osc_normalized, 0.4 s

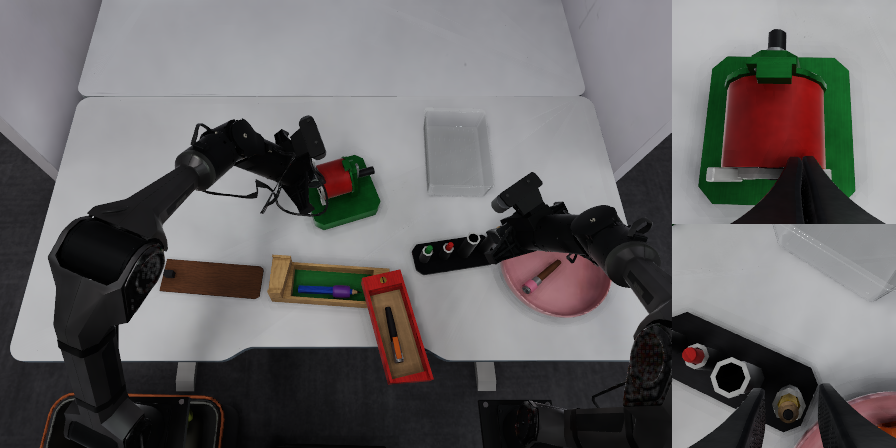R 329 -295 106, 41 28 -87, 57 -82 0, 28. L 423 33 118, 18 -55 -82, -95 -31 0, 0. Camera -4 -4 876, 41 0 -91, 0 -100 0

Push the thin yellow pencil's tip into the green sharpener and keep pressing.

[-0.001, 0.001, -0.021, 0.000, 0.000, 0.000, 0.51, 0.000, 0.000, 0.000, 0.000, 0.000, 0.000, 1.00]
